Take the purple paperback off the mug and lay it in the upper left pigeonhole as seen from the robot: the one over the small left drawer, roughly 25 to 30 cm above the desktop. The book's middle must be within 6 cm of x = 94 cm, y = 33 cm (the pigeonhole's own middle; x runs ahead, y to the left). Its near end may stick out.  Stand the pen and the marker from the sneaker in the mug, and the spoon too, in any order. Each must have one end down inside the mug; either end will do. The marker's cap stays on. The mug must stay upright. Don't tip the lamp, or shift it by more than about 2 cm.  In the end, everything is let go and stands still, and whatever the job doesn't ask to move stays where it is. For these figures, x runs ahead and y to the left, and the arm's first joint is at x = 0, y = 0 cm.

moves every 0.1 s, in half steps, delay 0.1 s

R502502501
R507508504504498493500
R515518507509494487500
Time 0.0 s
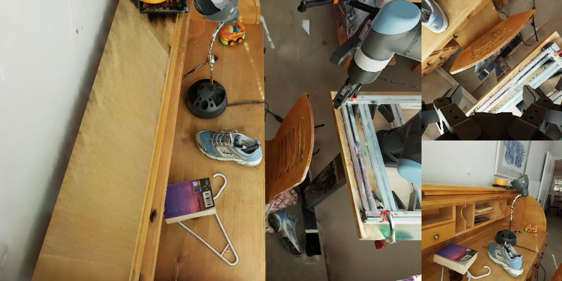C564 R596680376504600497572499570085

R526530512514490475500
R536542518520486465500
R546550525526480457500
R552554534534474448500
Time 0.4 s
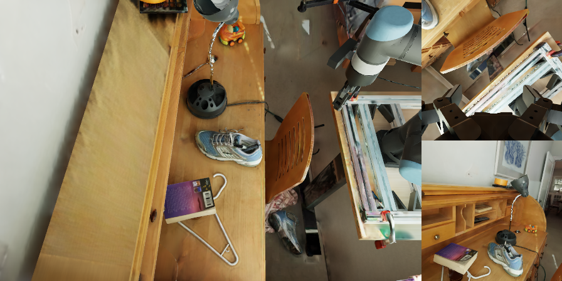C564 R599682377512599503569490572085

R555554540540468442500
R552550548549462436500
R546542554555454433500
R531532558561446432500
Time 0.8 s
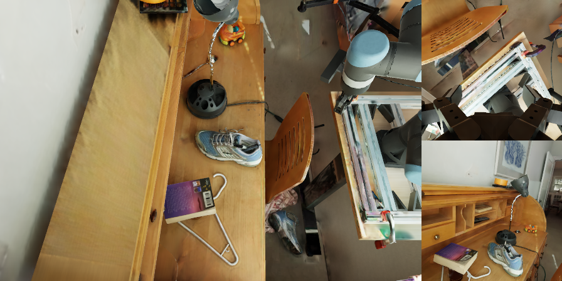C564 R605688382532592521554464576085

R512520558568438432500
R490508556571430434500
R462498547575422436500
R435490534575414439500
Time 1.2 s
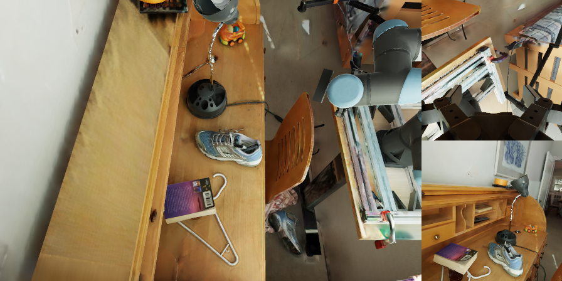C564 R607691390546571553522433571085

R408486514576408442500
R384486491575402446500
R364492464572400451500
R351498436569396456500
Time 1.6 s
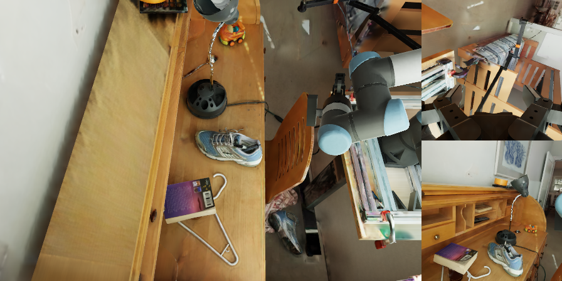C564 R597689393533538586481413546085

R345508409564396460500
R345518385557398463500
R353530367552400467500
R368540355546406470500
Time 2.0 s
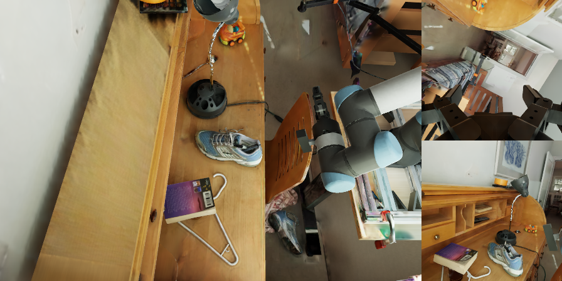C564 R579688384497510599454411507085

R384546351539412473500
R406550355532422476500
R426548368527434480500
R445544390521446483500
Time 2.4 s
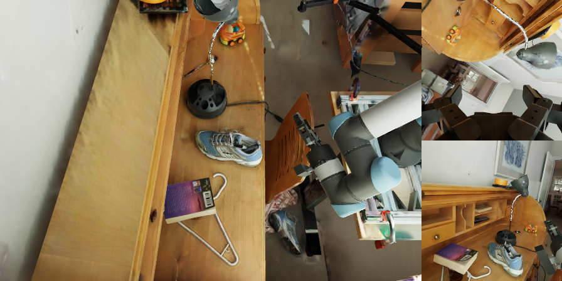C564 R563692367461495592448419474085

R462536418515462488500
R480526446510476492500
R489518469506486494500
R496512483503492495500
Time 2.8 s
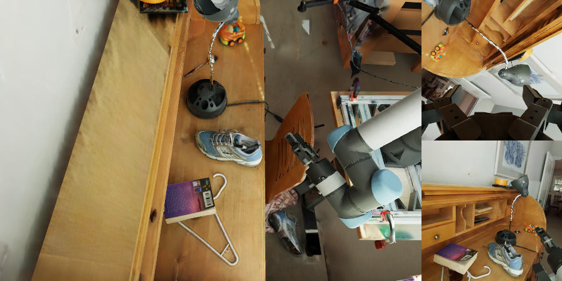C564 R558696356445491583450423459085

R501508491
R502508497
R502506497
R501504498
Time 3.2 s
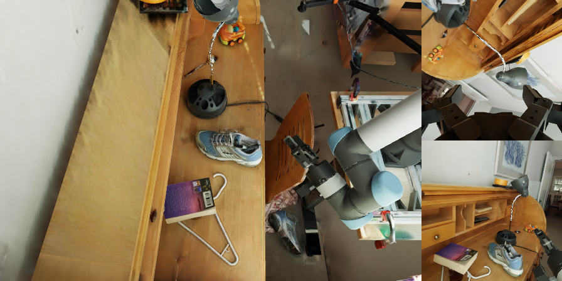C564 R557697355443491582450424457085

R503504499
hold
hold
hold
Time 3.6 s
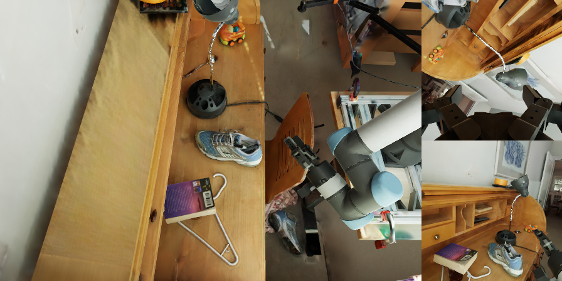C564 R558697355443491581450425457085

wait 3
R496498500501498503500
R482498498500494504500
R462498492500488507500
R438502489498478511500
R414504482497468512500
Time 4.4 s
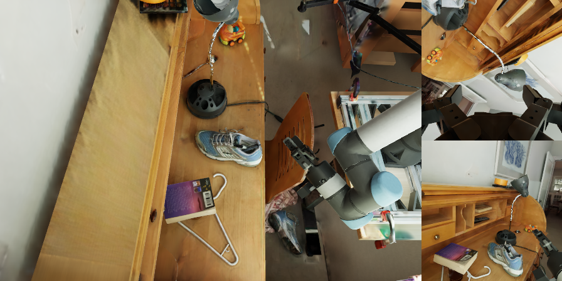C564 R556697354441490580452424456085

R389510476495458516500
R370520468489450517500
R357532460483442515500
R351544451477436514500
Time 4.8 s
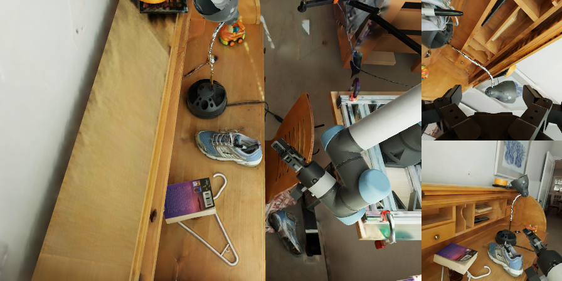C564 R544699351429488569465421450085

R350560445470432509500
R354574439463428505500
R363586435455428499500
R374598433449428493500
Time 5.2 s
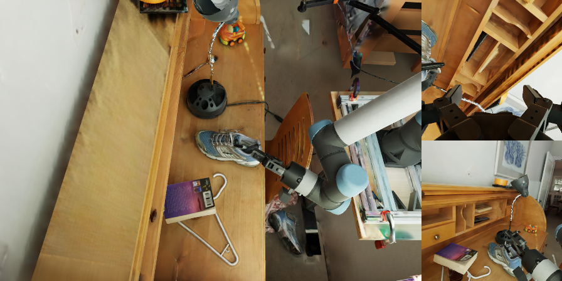C564 R526705344413491548482414452085

R392604432443432489500
R409608434440436485500
R426606438441440481500
R442600443442446479500
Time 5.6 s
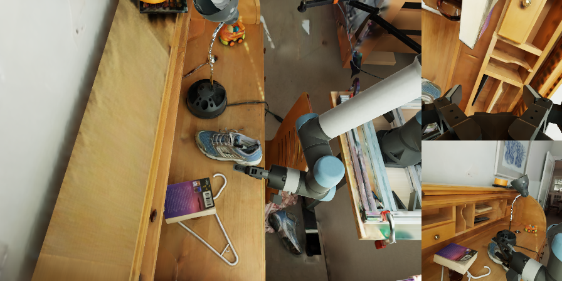C564 R513718336402502521491406468085

R456590450445454479500
R470576459450462477500
R479560467460470481500
R486542477469478485500
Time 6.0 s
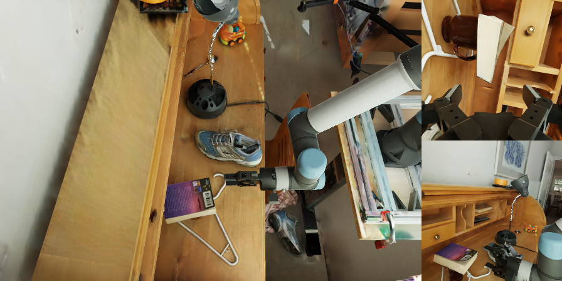C564 R507729329401513499487402488085

R492526487479486491500
R493514496489492495500
R493506500494498498500
R493502503
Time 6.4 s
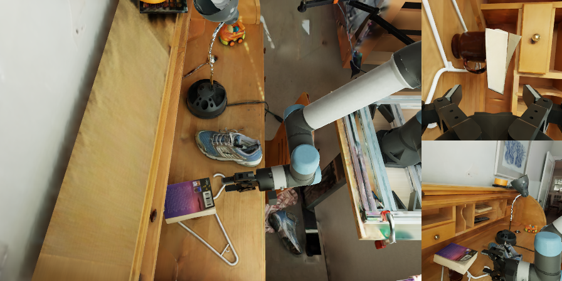C564 R507733326402518490483402497085

R495498504
R495498504
R495498504
R495498504
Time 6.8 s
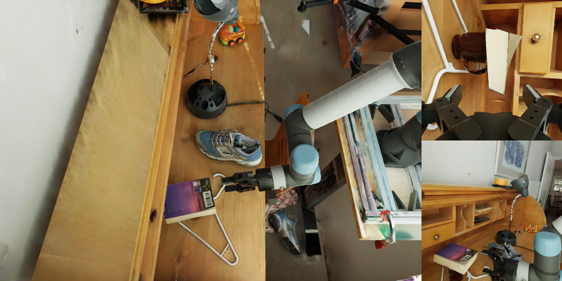C564 R506734326402518490482402498085

R498498503
hold
hold
hold
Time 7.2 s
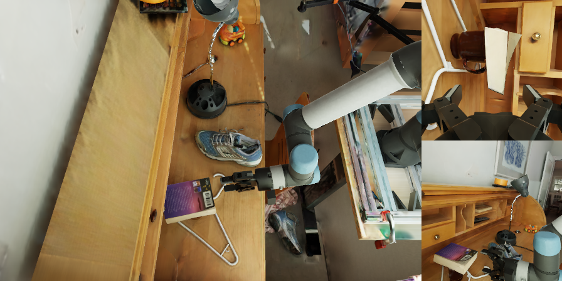C564 R506734326402518490482402498085

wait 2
R492500495499498509483
R483500489498498518483
R474502485498498522483
R470504483498500525490
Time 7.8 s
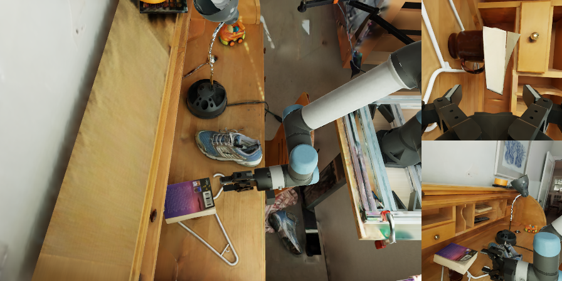C564 R505733326402514490486401498079

R466506483499500521495
R462504485498500518500
R461504487499498513500
R462504489498498511500
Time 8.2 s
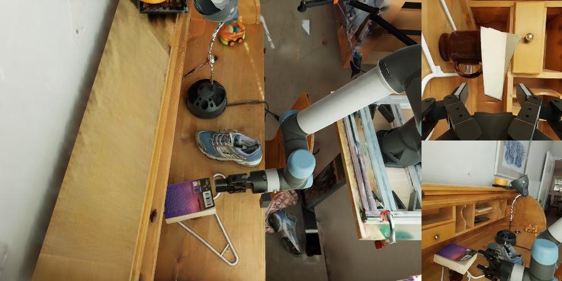C564 R501733325401505490495400499068

R464502489499498509500
R469502489498498506500
R478502490500498504460
R485502490501498503460
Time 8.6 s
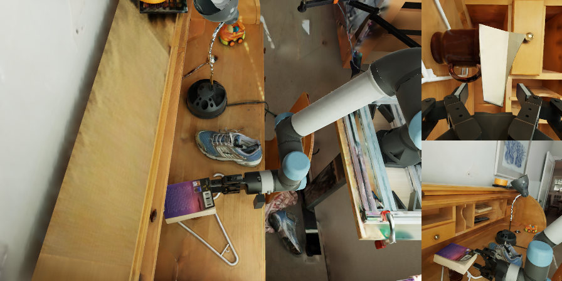C564 R496734325401502490498400500068

R492502490499498502460
R497502491
R498502492499498502460
R500502493500500500460
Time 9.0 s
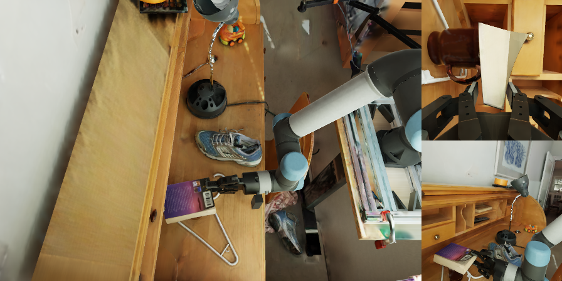C564 R495734325401501490499400500035

R501502491500500500471
R502504494500500500472
R502504494500500500472
R502504497
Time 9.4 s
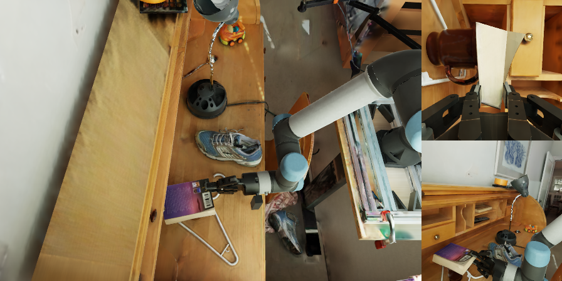C564 R495733324400500490500400500028

R502504497
R503504499
R503504499
R506492499
R508482498
R517474496
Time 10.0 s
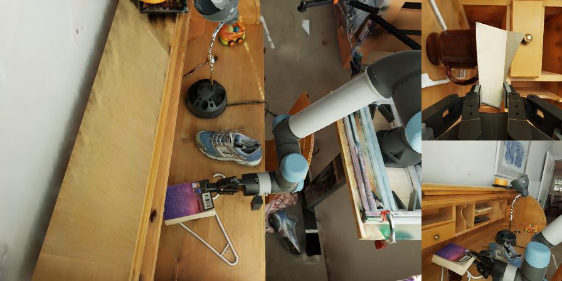C564 R495733324401500490500400500028

R522466495
R528462494500504500490
R532460492
R534460491500506500490
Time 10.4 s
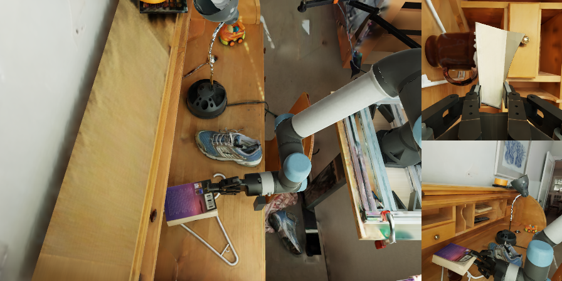C564 R497731323401501490499400500028

R535460490500506500490
R537460491500508500490
R538460489499508502490
R537460491501508503490
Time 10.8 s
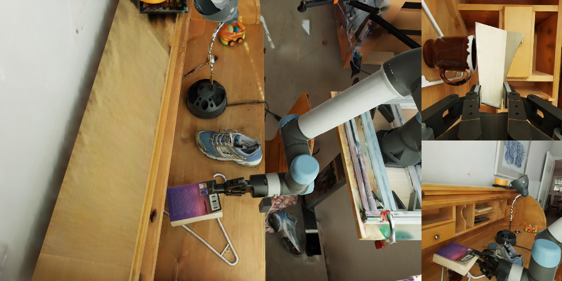C564 R501728321400501492499400500028

R535458490501508503490
R532458487501508503490
R529456488500508500490
R524454485500508500490
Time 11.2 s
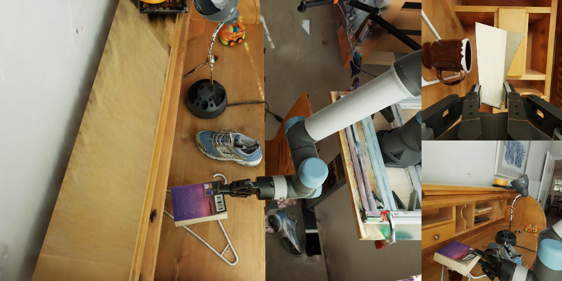C564 R505724319400501495499400500028

R520452484500508500490
R514450483499510502490
R509448482499510502490
R505446482501510503490
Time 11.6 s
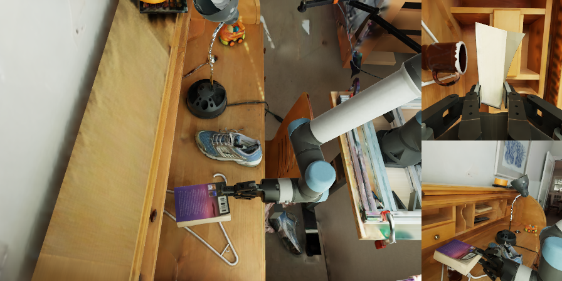C564 R508720317400502499498400500028

R501444479501510503490
R501444479501512503490
R500442478501512503490
R500442478499512502490
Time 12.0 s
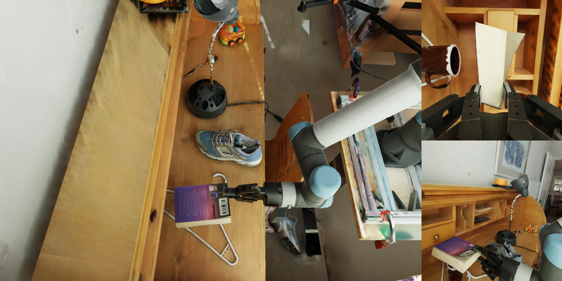C564 R508715314400502503498400500028

R500442478499512502490
R499442480499510502490
R499442480501510503490
R496442481500510504490
